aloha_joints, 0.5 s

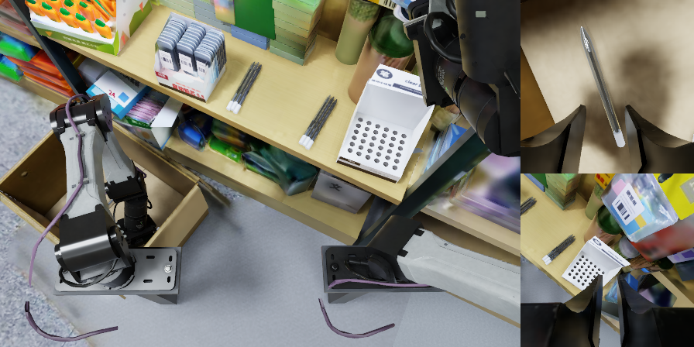R joints 47 45 83 -72 41 1, 177 -204 812, 90 0 -43, 17 -92 36, 15. L joints 18 193 83 -3 -19 -112, 153 306 30, -45 21 -87, 75 62 -24, 41. Camera -116 -5 1154, 39 -2 -92, -1 -100 1
[0.310, 3.372, 1.454, -0.053, -0.340, -1.963, 0.47, 0.814, 0.791, 1.443, -1.256, 0.716, 0.022, 0.17]

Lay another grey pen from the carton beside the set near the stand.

[0.304, 3.383, 1.469, -0.047, -0.330, -1.958, 0.37, 0.814, 0.791, 1.443, -1.256, 0.716, 0.022, 0.17]
